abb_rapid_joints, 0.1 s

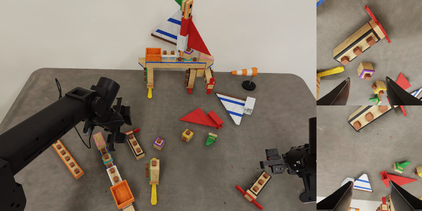R joints -6 63 61 -56 -5 167, 277 -321 183, 48 2 -88, -12 99 -4, 44. L joints -20 107 89 -49 15 -106, 394 109 123, 22 -37 -90, 96 -6 26, 45. Camera 6 11 716, 65 0 -76, 2 -100 1
T_ROB_R: MoveAbsJ [-6.3,63.5,60.8,-56.4,-4.7,167.0], vmax, fine, tool0;
T_ROB_R: g_MoveTo 44.4;
T_ROB_L: MoveAbsJ [-20.0,106.7,88.5,-49.5,15.4,-106.5], vmax, fine, tool0;
T_ROB_L: g_MoveTo 45.4;

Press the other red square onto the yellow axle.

T_ROB_R: g_MoveTo 45.2;
T_ROB_L: MoveAbsJ [-19.1,111.2,93.9,-51.3,8.4,-101.8], vmax, fine, tool0;
T_ROB_L: g_MoveTo 45.7;
